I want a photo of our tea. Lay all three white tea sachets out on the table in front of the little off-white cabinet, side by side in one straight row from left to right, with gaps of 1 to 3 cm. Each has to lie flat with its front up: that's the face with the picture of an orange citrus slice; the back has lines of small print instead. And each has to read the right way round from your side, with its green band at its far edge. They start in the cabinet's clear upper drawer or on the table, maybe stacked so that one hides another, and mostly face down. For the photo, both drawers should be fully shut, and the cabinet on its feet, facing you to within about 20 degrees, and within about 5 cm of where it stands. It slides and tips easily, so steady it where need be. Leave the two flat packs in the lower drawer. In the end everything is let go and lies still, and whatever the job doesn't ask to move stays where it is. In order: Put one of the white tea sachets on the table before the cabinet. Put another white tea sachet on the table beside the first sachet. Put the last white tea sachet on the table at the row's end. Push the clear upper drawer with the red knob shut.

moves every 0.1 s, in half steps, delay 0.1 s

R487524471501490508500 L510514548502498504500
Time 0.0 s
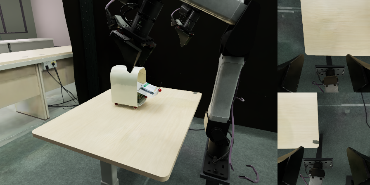C520 R572531559455587522546501589087 L499533398457588521541498591087

R474548442504482518500 L523528595503496507500
R461570408507470530500 L534536640506492513500
R444560394511466545500 L532526650508484523500
R427556390514464555500 L523518650512474527500
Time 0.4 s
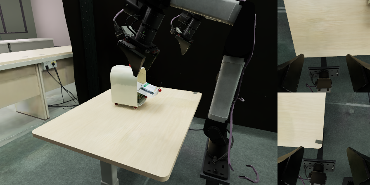C520 R571545548453587516535502594087 L505541415461589523547498588087

R414558390512464560500 L516520648513470529500
R409558394509466559500 L510522651515466528500
R409552398510468561500 L507534657511466526500
R417526423507478556500 L505542660511468524500
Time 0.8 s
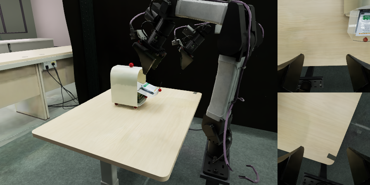C520 R564563527435576504510503599087 L513546441451584525544499590087

R427504445506486552500 L508538661513470525500
R440472479504498542500 L503526643517472528500
R456460495502502534500 L499520625519474527500
R470456502501506526500 L489516577516478521500
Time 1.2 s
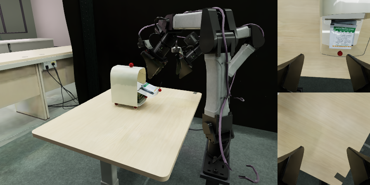C520 R557570518425566498499502600087 L519558466445580522538502592087

R481466502501504517500 L483512545512482517500
R490474502501504513500 L480498518510486513500
R492478501500504511500 L482496508505488511500
R494478501500502511500 L487500501501492508500
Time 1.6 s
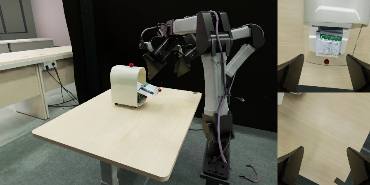C520 R555568518421562499500501600087 L518560474439576523533498594087

R496484500499502507500 L489500500499494507500
R497494499 L491502500499494507500
L490502498499494507500
L493502499498496505500
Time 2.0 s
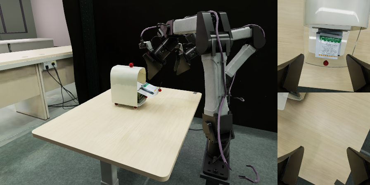C520 R554565518419558500501501600087 L517560474438575523531497595087

L497504499
L500504500
hold
hold
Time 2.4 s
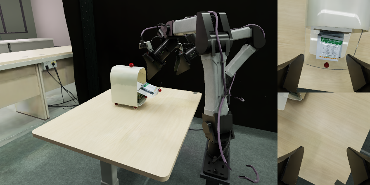C520 R554565518419558500501502600087 L516560474436574521530498595087

hold
hold
L507516510497506499485
L511528519495512498485
L511528519495512498490
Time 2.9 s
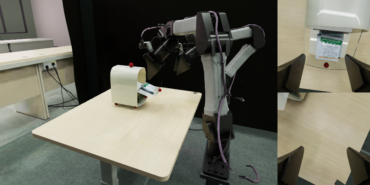C520 R554565518419558500501502600087 L517561475436574521530499595077

L504528514497510497500
L497524508499508498500
L494524507499506498500
L494522507501506497500
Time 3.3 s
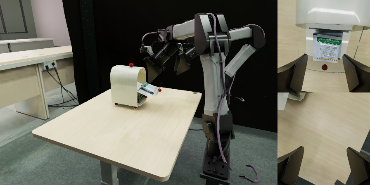C520 R554565518419558500501502600087 L517566476437574521533501595072

L492518508501506497500
L494520507
L496514506501506497500
L496516506
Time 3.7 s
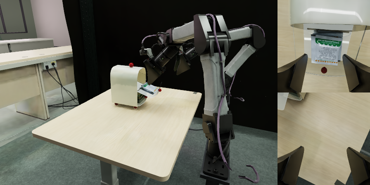C520 R554565518419558500501502600087 L517569477436574522534501594072

L494518505
L494516505
L495514502
L495508502
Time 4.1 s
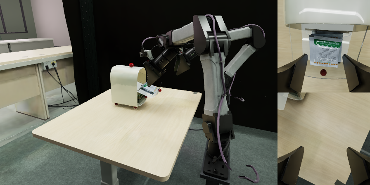C520 R554565518419558500501502600087 L517571477436574522534501594072

L496504502
L496502500
L496504500
L496504500
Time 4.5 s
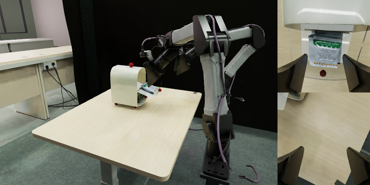C520 R554565518419558500501502600087 L517571477436574523534501594072

L496502500
hold
hold
hold
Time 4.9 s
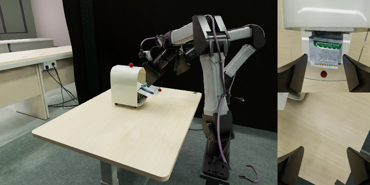C520 R554565518419558500501502600087 L516572477438575523535501593072

hold
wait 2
L496504500
L494510501
L494510501
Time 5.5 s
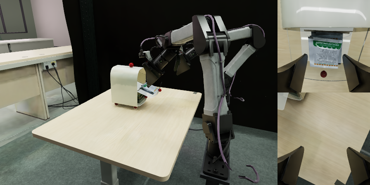C520 R554565518419558500501502600087 L516572477438575524536500593072

L496516500
L496518500
L497516499
L498512501
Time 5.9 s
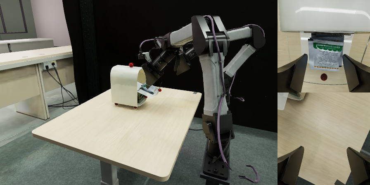C520 R554565518419558500501502600087 L515574477438575523536500593072

L498510501
L498508501
L500506500
L500506500
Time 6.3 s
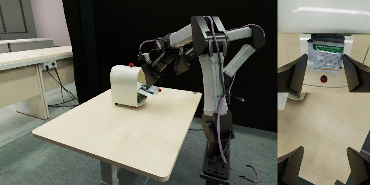C520 R554565518419558500501502600087 L515575478438575524536500593072

L502504499
L501504497
hold
hold
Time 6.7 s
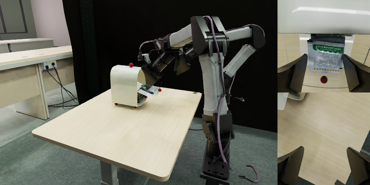C520 R554565518419558500501502600087 L515576477438575523536500593072

hold
hold
L500498500500500500495
L500498500500500500495
L500498500500500500495
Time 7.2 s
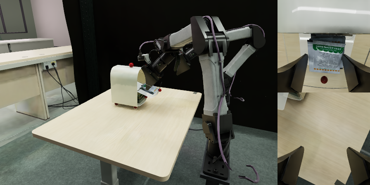C520 R554565518419558500501502600087 L515576477438575523536500593069

L500498500500500500495
L500498500500500500495
L500498500500500500495
L500498500500500500508
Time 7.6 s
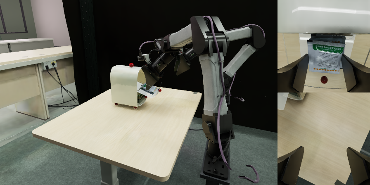C520 R554565518419558500501502600087 L515576477438575523536500593066

hold
hold
hold
R498494475474508510500 L498488501
R492488449448514521500 L496478502
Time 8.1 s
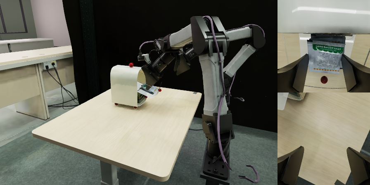C520 R554565518419558500501502600087 L515576477438575523536500593066

R490482423421520529500 L497460503
R485472408402522535500 L498442501
R478460402389520536500 L506432495
R475450400382516535500 L515430485495498498500
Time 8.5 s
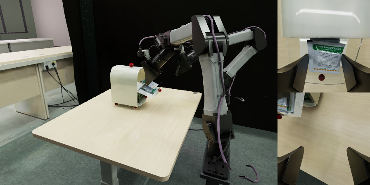C520 R554567508414550491510535593087 L514569480437573526536498593066

R474444398378510530500 L531432475496498495500
R476436397375504529500 L543434468499498492500
R477430399376498527500 L549448463519494478500
R480430402376494522500 L555454462543492468500
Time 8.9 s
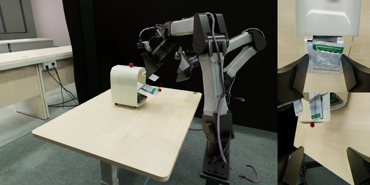C520 R551566494409532475511579560087 L515560478438574526535497594066

R479428404388490519500 L555460462567490455500
R479422409402490520500 L549464472588488447500
R478420427427492522500 L539468494605492445500
R481424447449498523500 L542468512611498444500
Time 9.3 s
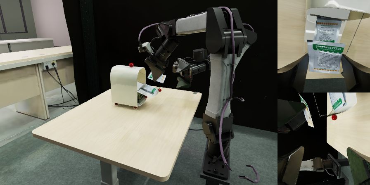C520 R548565477410517459511598517087 L523560468453578540525468591066

R486432478468504521500 L546458525616508446500
R489442496480506518500 L549444531620516451500
R492452506485508515500 L548432529617524457500
R492460506490506513500 L550424524613532465500
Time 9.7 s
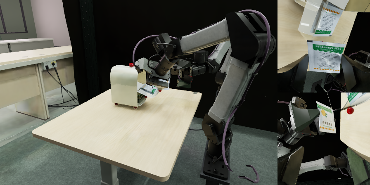C520 R547560472411508456507600503087 L528565464470564571505427568066

R494466505492506512500 L553422520601542472500
R495470504493504510500 L555422510594548480500
R495474504495504509500 L556416517581546490500
R496480502496502506500 L556424523568544496500
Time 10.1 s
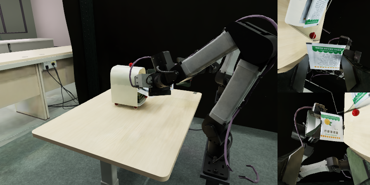C520 R546558473410505457505600501087 L532564464489534593493406533066

R498484501 L551430532551534501500
R500488500 L545436532538524507500
R499492498 L537444523527516507500
R500494500 L530456513520512506500
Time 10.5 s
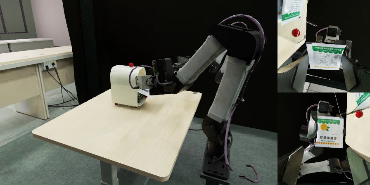C520 R546556473409502458503600500087 L537559467501515599493401515066

R500496500 L518468505513508505500
L517476503510508502500
L517480503509508500500
L517480503507508501500
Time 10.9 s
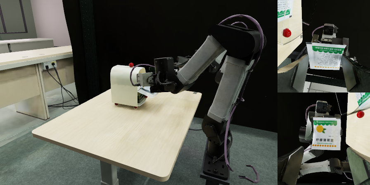C520 R546556473409502458502600499087 L538557468502511599495401511066

L514484502507508501500
L509488500505506502500
L504492500
L503496501
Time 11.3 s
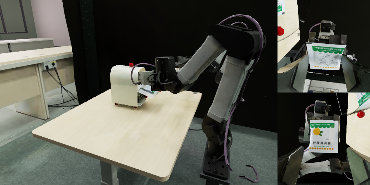C520 R546556473409502458502600499087 L539555468505508600496400508066

hold
hold
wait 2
R497498499500486500500
R491494500501470502500
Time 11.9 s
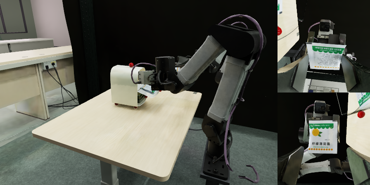C520 R546556473409502458502600499087 L540554468506507600496400508066

R490494498501464502500
R494504492501460497500
R507514473501466497500
R508516468501476497500
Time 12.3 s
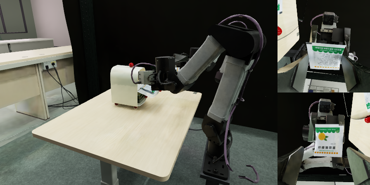C520 R543552474415499447500600499087 L540554468506507600496400508066

R506518464500486496500
R500516470500492496500
R498514470501494497500
R494516476
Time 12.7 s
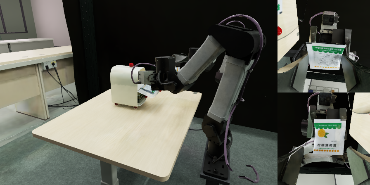C520 R544552470419499441500600499087 L540554468506507600496400508066

R493516479
R491516480
R489516485
R488518492502504495491
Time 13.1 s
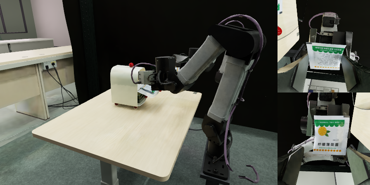C520 R544552467420498440499600498087 L540554468506507600496400508066

R490518491502502495491
R492516492502502495490
R492518492502502495495
R493520494502500495500
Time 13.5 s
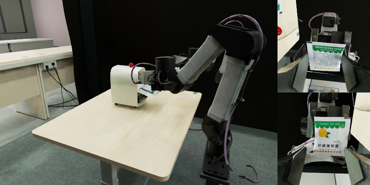C520 R543552466420498440499600498075 L540554468506508600496400508066

R495520494
R496518495
R498512496
R499506498501500497484
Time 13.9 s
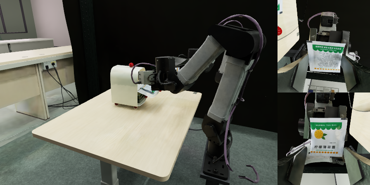C520 R543554466420500440501600499074 L540554468506508600496400508066

R499502498500500500484
R498498501500502500490
R498498501499502503492
R498498501501502502492
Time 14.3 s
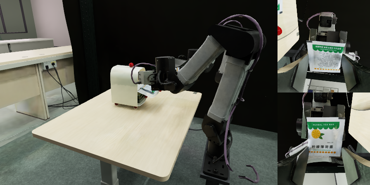C520 R543555465420501440502600499066 L540554468506508600496400508066

R500498500501500502492
L499500498500500500521
L499500498500500500521
R501498502 L497500488500500500514
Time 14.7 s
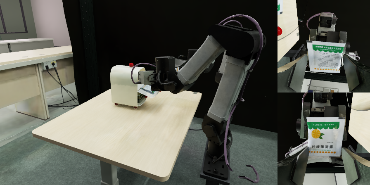C520 R543555465420501440502600499066 L540554468506508600496400508079

R500498504 L494500476
R507502521503502497490 L486502445498496505500
R513508538506504493490 L478504416497494512500
R524524540518508481490 L470508399488486536500
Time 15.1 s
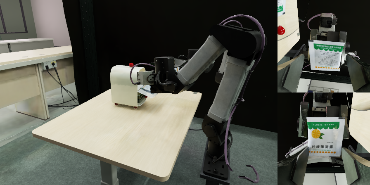C520 R543554466419501441502600499066 L538554465504508600497400508086

R533544540529510467490 L467516401478482558500
R542574530542510453490 L467530405464480575500
R539598529554514443490 L458546407452476583500
R537610529566514438490 L450552408438478587500
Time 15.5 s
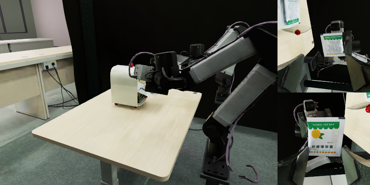C520 R546553470417512446509599509065 L531553451488514598525405516086

R546618530575512433490 L441548408430478588500
R557626538590508431490 L438548405418484587500
R567630547601504431490 L438550401413488585500
R573634555610498431490 L441550397406496579500
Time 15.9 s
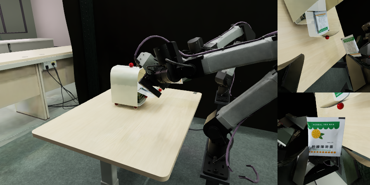C520 R548562471421546459531587539065 L523558440468532589559433545086

R579638563616494431490 L442546394402500574500
R583634573620488435490 L452534407415504560500
R584618576620482440490 L460528421429504547500
R577606579607480450490 L476524445451502528500
